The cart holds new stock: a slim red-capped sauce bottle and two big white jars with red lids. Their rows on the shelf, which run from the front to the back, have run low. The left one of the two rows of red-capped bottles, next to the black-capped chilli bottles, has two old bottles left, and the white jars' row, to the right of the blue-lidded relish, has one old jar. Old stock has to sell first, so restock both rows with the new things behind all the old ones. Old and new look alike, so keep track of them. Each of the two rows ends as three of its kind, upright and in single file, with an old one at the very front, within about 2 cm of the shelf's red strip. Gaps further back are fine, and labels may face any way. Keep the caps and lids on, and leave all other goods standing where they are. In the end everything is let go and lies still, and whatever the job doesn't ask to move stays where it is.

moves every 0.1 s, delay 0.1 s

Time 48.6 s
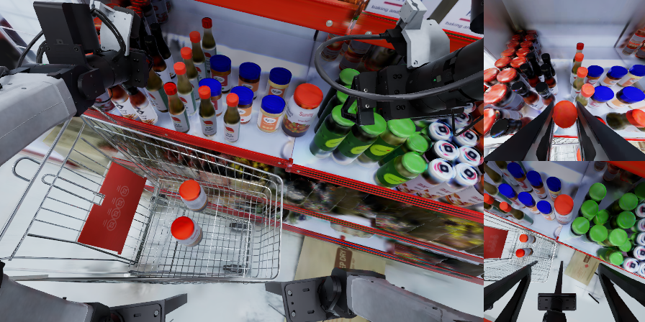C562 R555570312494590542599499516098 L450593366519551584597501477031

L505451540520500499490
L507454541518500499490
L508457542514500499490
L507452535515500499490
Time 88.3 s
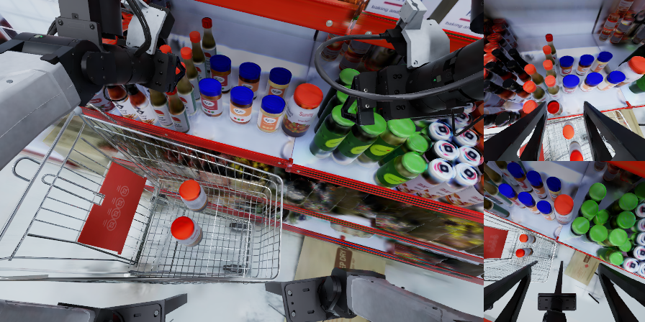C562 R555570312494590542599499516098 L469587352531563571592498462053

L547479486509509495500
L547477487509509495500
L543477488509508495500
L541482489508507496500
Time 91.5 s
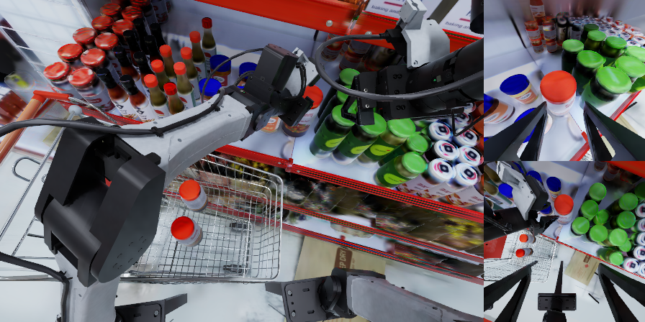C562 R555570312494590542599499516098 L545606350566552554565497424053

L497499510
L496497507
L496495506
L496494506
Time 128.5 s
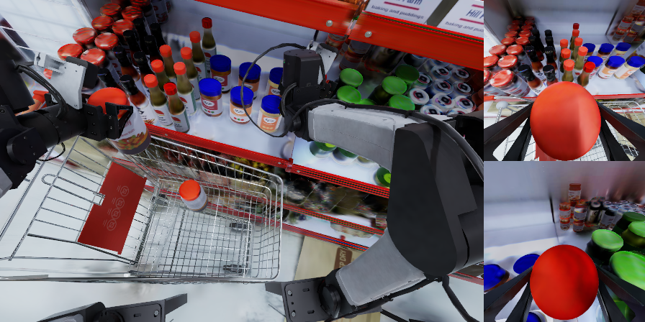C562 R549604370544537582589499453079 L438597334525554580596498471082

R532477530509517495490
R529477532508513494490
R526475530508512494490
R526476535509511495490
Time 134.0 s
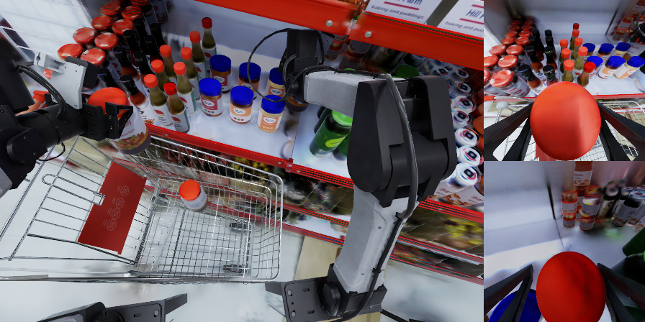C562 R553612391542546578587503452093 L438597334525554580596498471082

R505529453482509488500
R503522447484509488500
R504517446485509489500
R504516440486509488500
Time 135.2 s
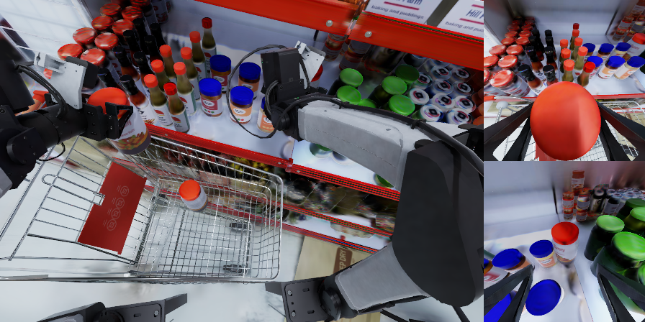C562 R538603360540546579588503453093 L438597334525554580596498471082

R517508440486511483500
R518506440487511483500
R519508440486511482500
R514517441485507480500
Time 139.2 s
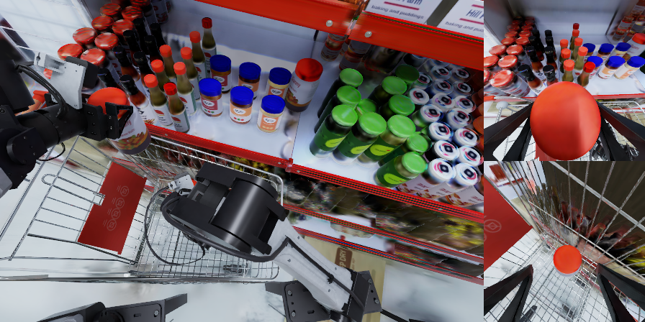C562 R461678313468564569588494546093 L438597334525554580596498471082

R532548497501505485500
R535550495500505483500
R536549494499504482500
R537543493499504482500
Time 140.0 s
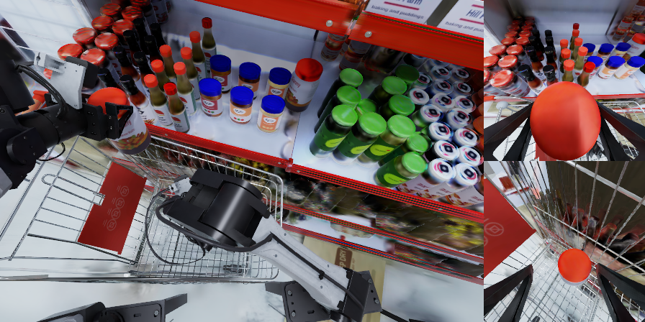C562 R458683314462559571588499547093 L438597334525554580596498471082

R537547492497504482500
R538545492497505482500
R540542493497505481500
R541541493498506481500
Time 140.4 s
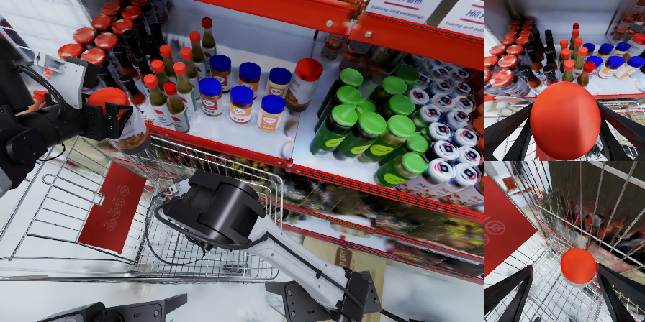C562 R457685314460559570587501549093 L438597335525554580596498471082

R541540493498506480500
R542541493498506480500
R542541493497506480500
R542541493497506479500
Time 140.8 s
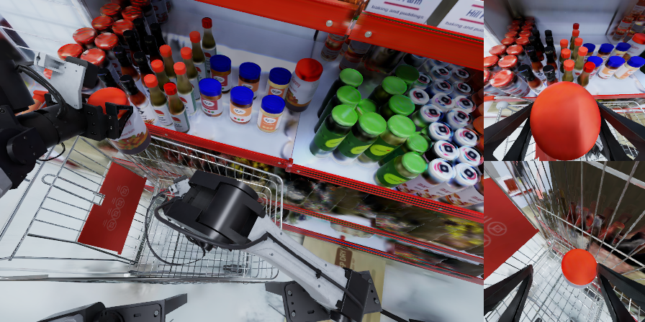C562 R456685314459558571587502549093 L438597335525554580596498471082

R543541492497506479500
R543542492497506479500
R543542492497506479500
R543542492497506479500
R543542493497506479500
R543542493497506479500
R541539493497506480500
R538533495498506481500
R537531495498506482500
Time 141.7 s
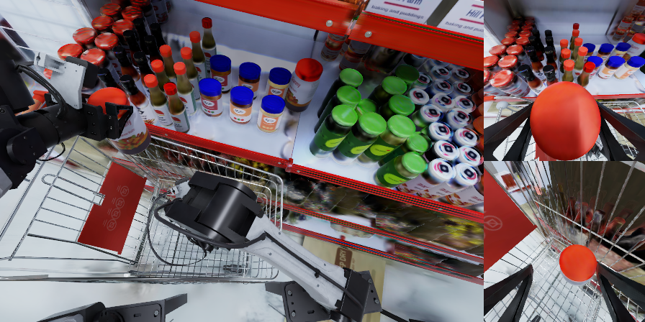C562 R457687314460559570587500549093 L438597335525554580596498471082

R537531495498506482500
R537531495498506482500
R537531495498506482500
R537531495499506482500
R535529496499506483500
R529523496499505485500
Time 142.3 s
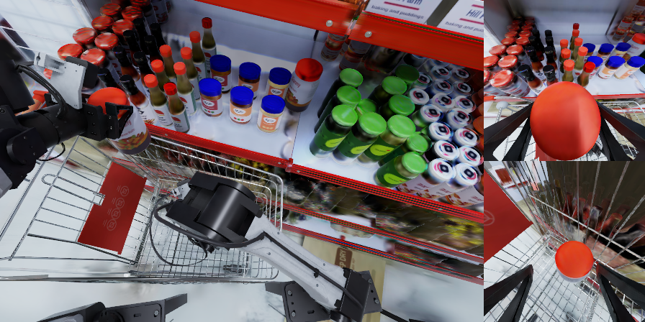C562 R460690313464561570588497548093 L438597335525554580596498471082

R523515498499504488500
R520512498499503490500
R519512498499503490500
R518512498499503490500
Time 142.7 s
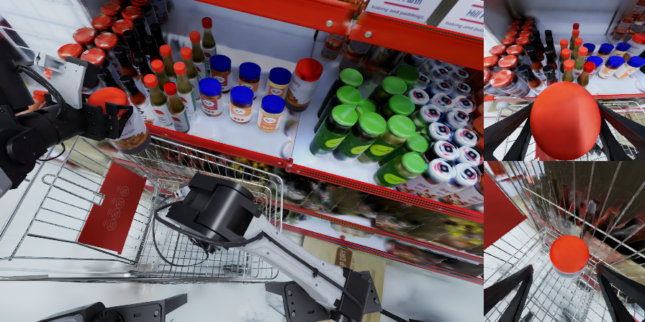C562 R462692313467563570588494547093 L438597335525554580596498471082

R524523504498504487505
R528534511496505484505
R526539516496505484500
R525540517496505485500
R522535514497504486500
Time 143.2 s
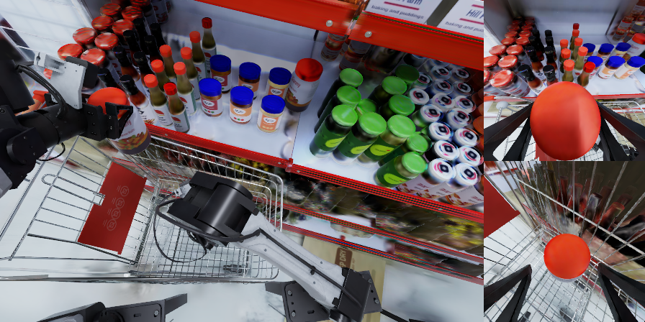C562 R463697316471565570589491546097 L438597335525554580596498471082

R518531511497503488500
R517526507497502489500
R517523506497502489500
R519520502497502490500
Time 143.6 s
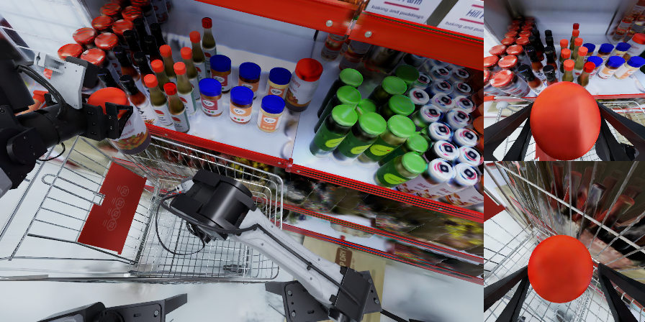C562 R463702321474565571589488544097 L438597335525554580596498471082

R519518499497502490500
R504505500500501498500
R488492502503499506500
R489492502503499505500
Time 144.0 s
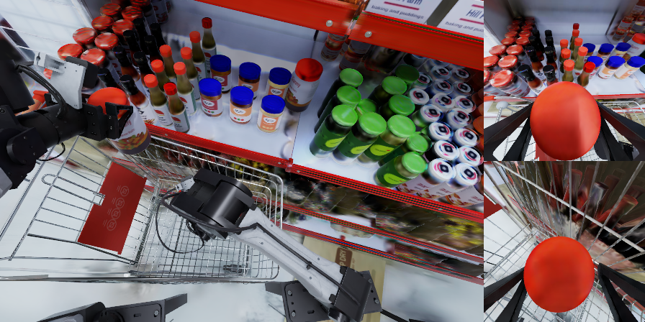C562 R462703322473565571589488545097 L438597335525554580596498471082

R495496503502500503500
R502502500
R505505499500501497500
R506506499499502496500
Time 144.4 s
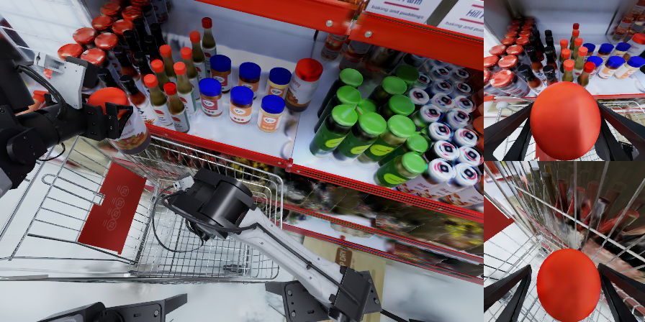C562 R458700324468561573589493545097 L438597335525554580596498471082

R507507499499502496500
R507507498499502496500
R508508498499502495500
R508508498499502495500
R508508498499502496500
R508508498499502495500
R508508498499502495500
R508508498499502495500
R508508498499502495500
R509508498499502495500
R509508498499502495500
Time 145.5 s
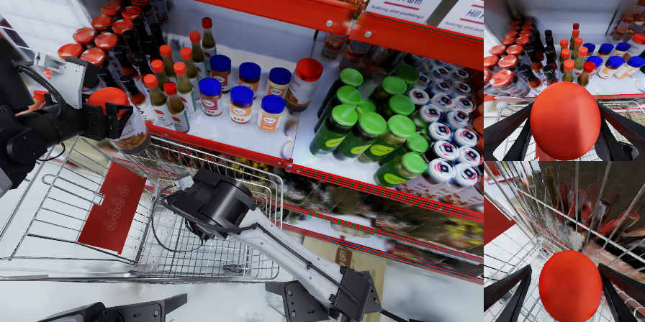C562 R458699324467560573589493546097 L438597335525554580596498471082

R509508498499502496500
R509508499499502496500
R508507499499502496500
R509507499499502496500
R509507499499502496500
R508507499499502496500
R508507499499502496500
R509507499499502496500
R508507499499502496500
R518513499498504492500
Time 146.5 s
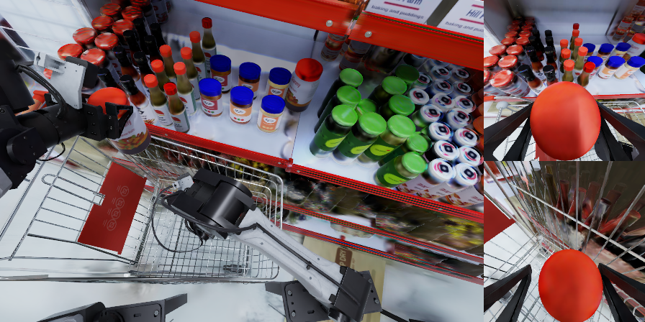C562 R458700323468561572589493546097 L438597335525554580596498471082

R526518500498505489500
R528519500498505488500
R526517500498505489500
R523516498498504490500
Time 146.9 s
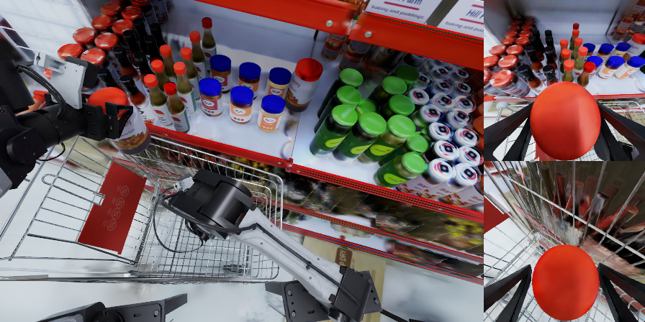C562 R460702323471563572589490544097 L438597335525554580596498471082

R519512499498504492500
R517511500499503493500
R504502499500501499500
R491494499501498505500
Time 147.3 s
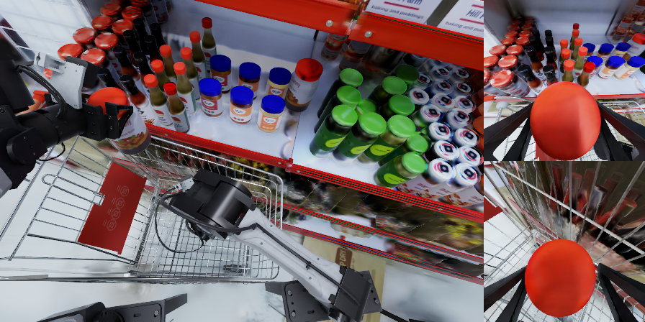C562 R462703323474564572589487544097 L438597335525554580596498471082

R492494500501498505500
R495495501501499504500
R499498500
hold
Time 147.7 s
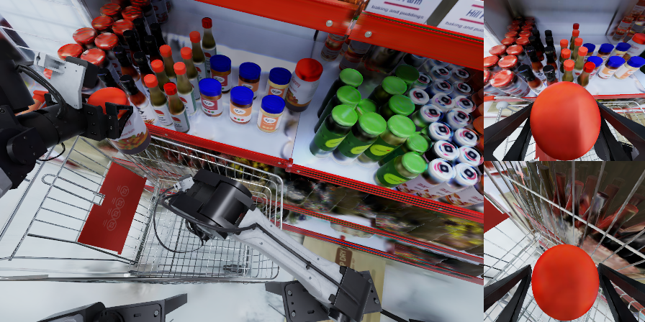C562 R460701323470562573589490544097 L438597335525554580596498471082

R502501499
R502501499
R502502499
R502502499
R502502499
R502502499
R502502499
R502502499
R502501499
R502501499
R502502499
R502502499
R502502499
R502501499
R502502499
R502501499
R502502499
R503502499
R502501499
R502502499
R502502499
R502501499500500499460
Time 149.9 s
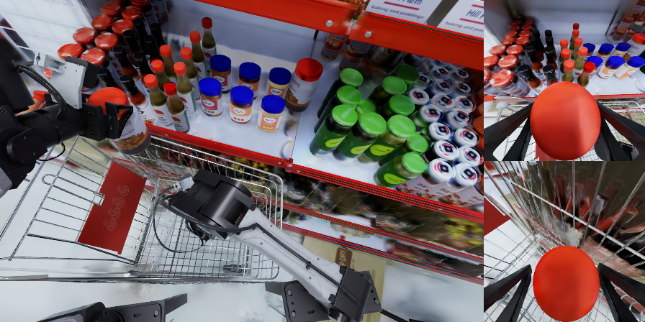C562 R459701323470562573589491545097 L438597335525554580596498471082

R502501499500500499460
R502502499499500499460
R502502499499500499460
R502501499499500499460
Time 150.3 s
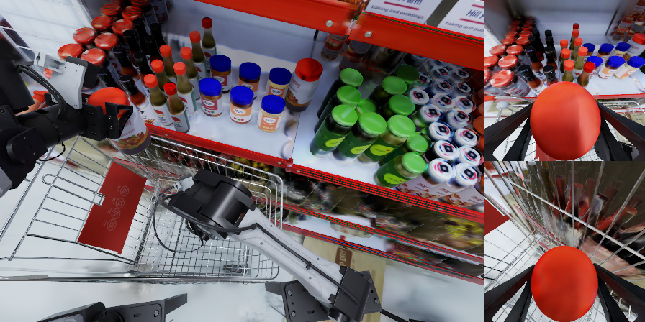C562 R460701323470561573589491544082 L438597335525554580596498471082

R495491504502500503490
R489480509505501506490
R483469514508502510490
R478459519510502513490
R478459519510502513490
R478460518510502513490
R478460518510502513490
R478460518510502513490
R478460518510502513490
R478460518510502513490
R478460518510502513490
R479461518510502513490
R479461517510502513490
R480463517510502512490
R481464516509502511490
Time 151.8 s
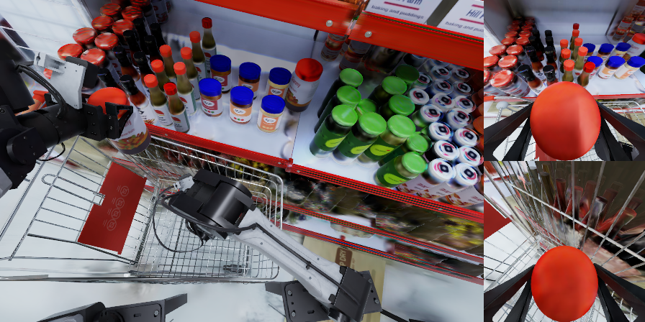C562 R459700324469560574589492544082 L438597335525554580596498471082

R482466516508502510490
R482466516508502510490
R482466515508502510490
R483454508506501508490
R483443500504501506490
R485427497504502507490
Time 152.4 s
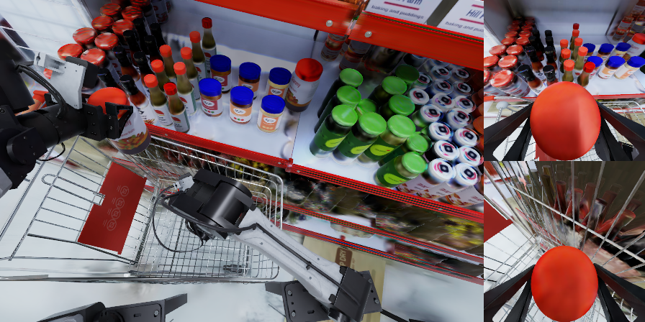C562 R459698323469560573589492544082 L438597335525554580596498471082

R484417498505502509490
R491411501506504510490
R502410504506506510490
R512413504506508508490
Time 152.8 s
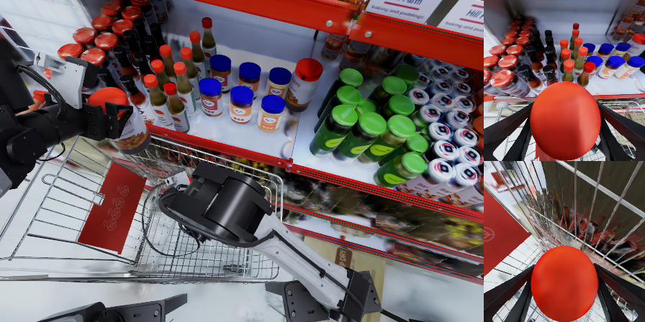C562 R457679319466560572589495546082 L438597335525554580596498471082

R517416504505508506490
R519418503505509505490
R519419502505508505490
R520418503505509506490
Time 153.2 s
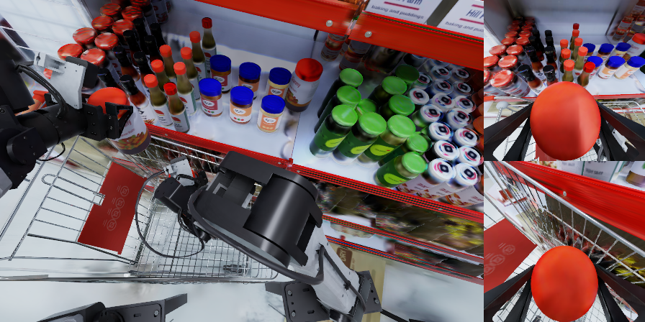C562 R461656318467558574590497543082 L438597335525554580596498471082

R520418502505508506490
R522419502504509505490
R524421501504509505490
R533425502504509504490
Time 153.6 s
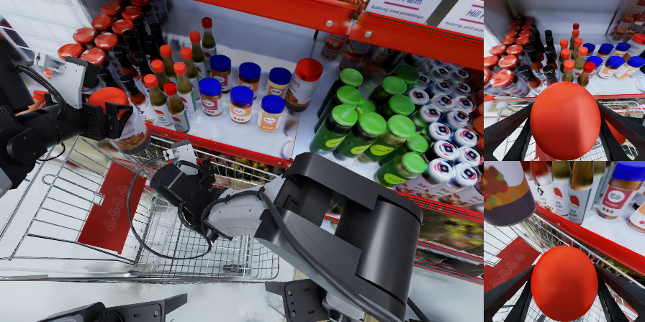C562 R466633316467556576592501539082 L438597335525554580596498471082

R541430503503510504490
R552439502502513502490
R560446502502517500490
R559458501502517499490
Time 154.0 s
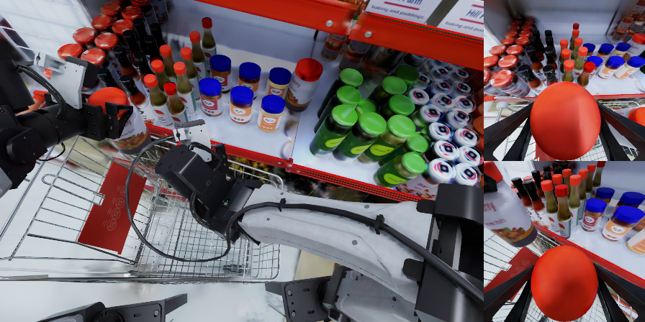C562 R476612314469554578594504534082 L438597335525554580596498471082

R556468500502516499490
R552475501502515499490
R538483503502512500490
R537480503503512500490
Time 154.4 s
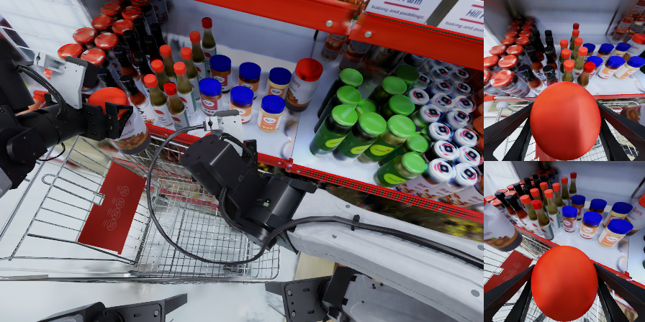C562 R492604313480556580597502523082 L438597335525554580596498471082

R538476503504512501490
R544471502505513502490
R536473504506512502490
R537474506505511502490
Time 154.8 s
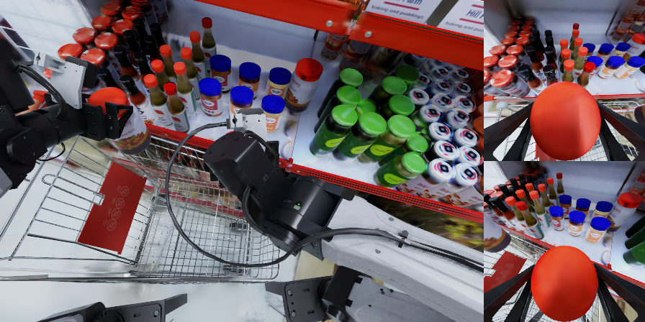C562 R502600311486557581599501516082 L438597335525554580596498471082

R539476507504510501490
R540476506503509500490
R537477516505510501490
R530480527507511502490
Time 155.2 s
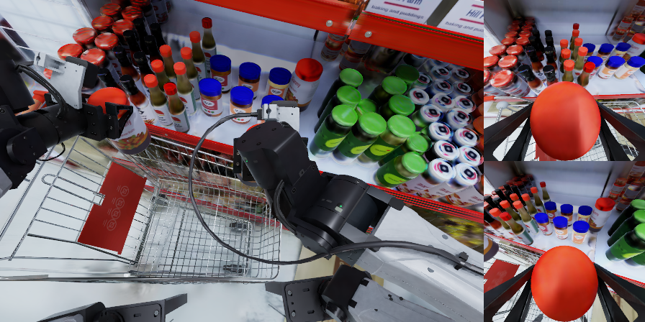C562 R514595313494556583600502507082 L438597335525554580596498471082

R526483537508512503490
R523481543510513503490
R519478547512512504490
R517473550514512504490
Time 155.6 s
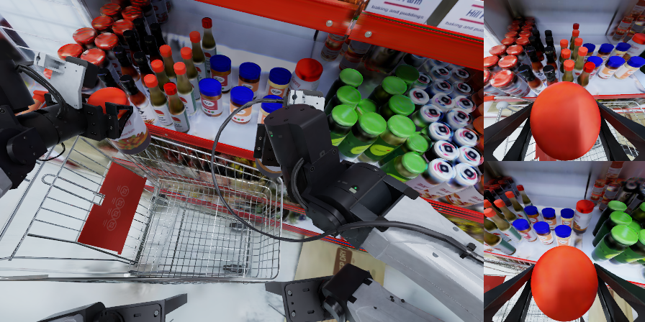C562 R526596320507556583600499493082 L438597335525554580596498471082

R509469540515508505490
R511464541516509505490
R515461544518511505490
R522461551518514504490
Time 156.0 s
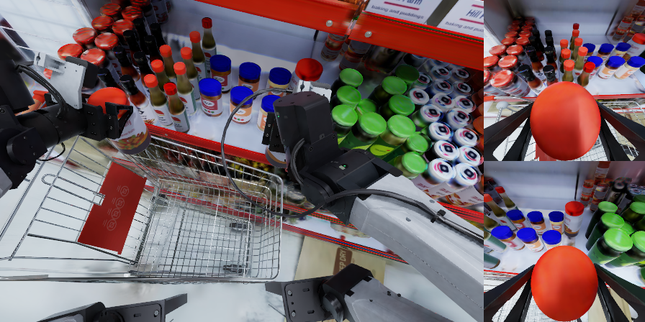C562 R532598328515555582599498483082 L438597335525554580596498471082

R519462544517513503490
R519463544517514503490
R520463546518515503490
R522465550519516503490
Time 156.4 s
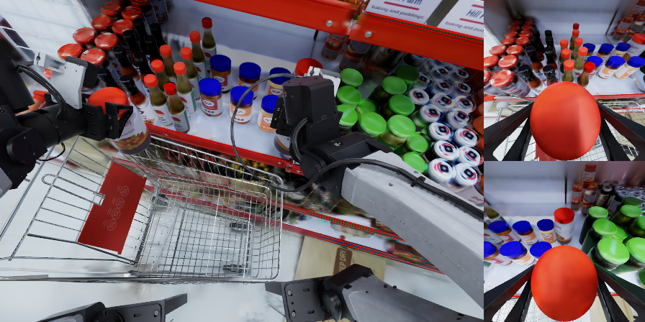C562 R538599337524553581596498473082 L438597335525554580596498471082

R524469554518518503490
R523473555518519503490
R517472549517516503490
R516474549517516504490
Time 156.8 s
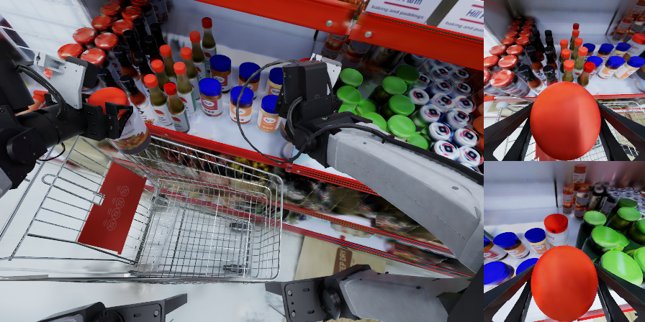C562 R543602350534551579592498461082 L438597335525554580596498471082

R517475549516517503490
R517474545516516502490
R516485538511514502490
R515497529505512502490
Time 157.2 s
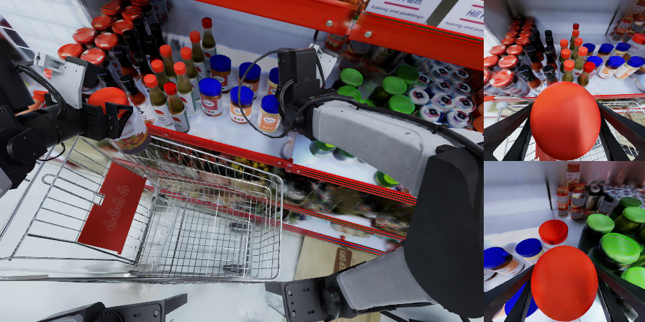C562 R546605361541550576588499453082 L438597335525554580596498471082

R511502523502509504490
R508506517500507505490
R506503511501505504490
R504499510502503504490
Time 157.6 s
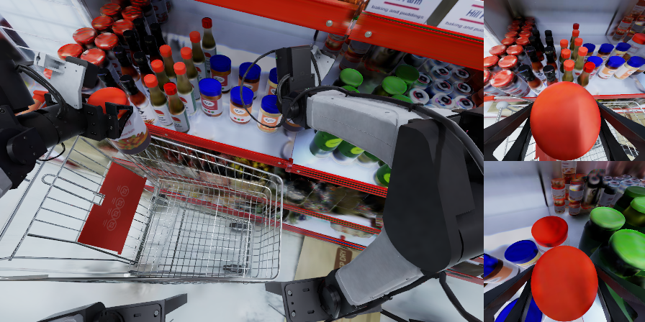C562 R548611364544555571585499448082 L438597335525554580596498471082

R503501508501502502490
R504503506500502501490
R505505504498502500490
R505506504
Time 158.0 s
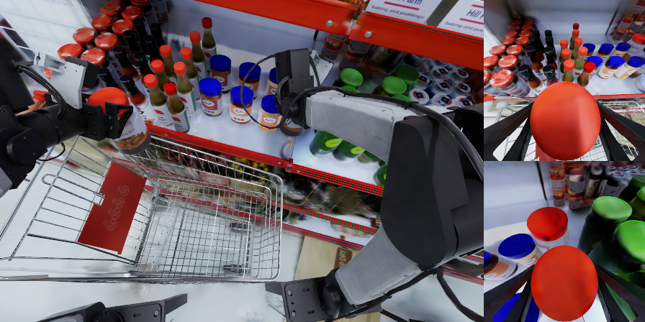C562 R547614364543558569586499448082 L438597335525554580596498471082

R505510502496502499490
R506513500495501499490
R506516499494501499490
R506518498493501498490
R506521496492501498490
R506523495491500498490
R506526494490500498490
R506526494490500498490
R506526494490500498490
R506526494490500498490
R506526494490500498490
R506526494490500498490
R506526494490500498490
R506525494490500498490
R505525493490500498490
R504525491490500498490
R504525490490500498490
R504524490490500498490
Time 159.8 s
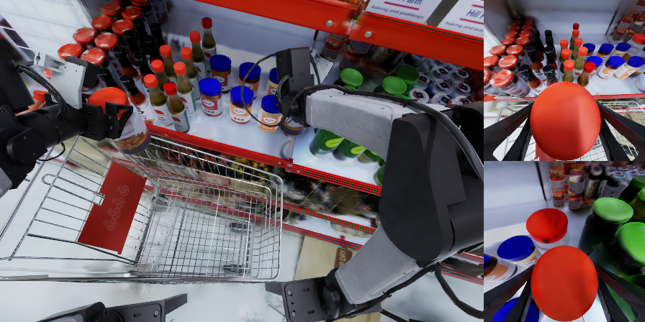C562 R548614365543558569585499448082 L438597335525554580596498471082

R504524490490500498490
R504525490490500498490
R504524490490500498490
R504524490490500498490
R504524490490500498490
R504525490490500498490
R504524490490500498490
R504524490490500498490
R503524489490500498490
R503524489490500498490
R503524489490500498514
R504524489490499498513
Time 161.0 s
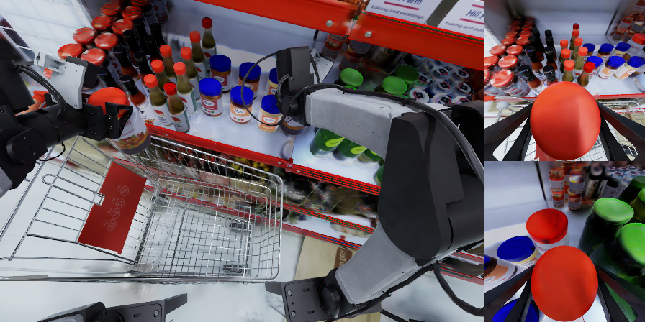C562 R548614365543558569585499448082 L438597335525554580596498471082

R504524489490499498511
R501517490492499499500
R499513490494499499500
R499513490494499499500
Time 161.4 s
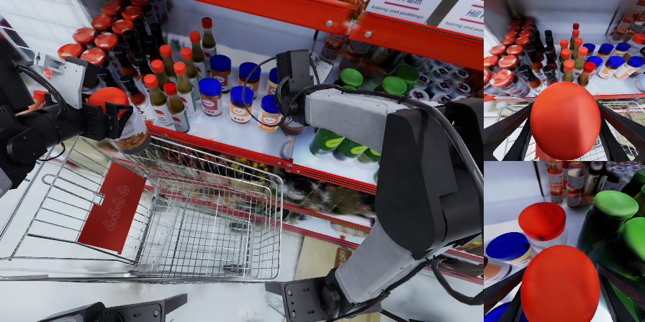C562 R549617365544560567585497447093 L438597335525554580596498471082

R494501483497500498500
R489489475500500497500
R486479469502501496500
R486473462502501496500 L514501500500501501490
R489471462502502497500 L530502499500502501490
R493476461 L540504499500503500490
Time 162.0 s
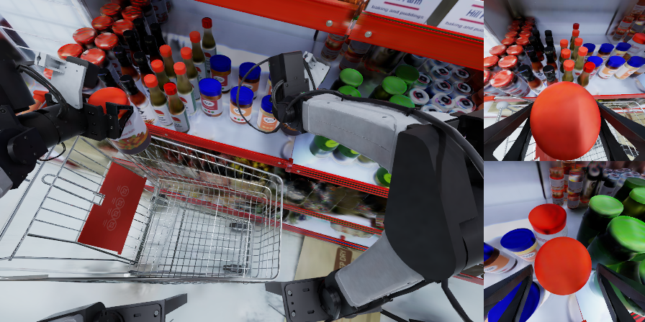C562 R545612359545557569585496448093 L439597335525554580596499471082

R495478458 L545503497500504499490
R495478454497501498500 L540501496500503499490
R496474452497501498500 L535498497501502500490
R501473450498501498500 L534498500502502501490
